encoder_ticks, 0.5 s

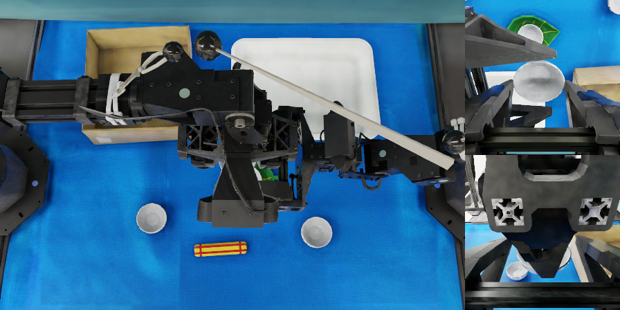R joints 0 1 48 0 -49 1, 0 1 213, 1 100 0, 100 -1 -1, 70. L joints 0 21 -25 0 94 90, 2 -1 217, 0 1 -100, 0 100 1, 55. Camera -167 5 798, 28 0 -96, 2 -100 0
2049,2060,2600,2051,1493,2059,70,2051,2288,1763,2043,3118,3076,55

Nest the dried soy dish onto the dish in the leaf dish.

2047,2009,2665,2049,1481,2060,70,2051,2288,1762,2043,3118,3076,15
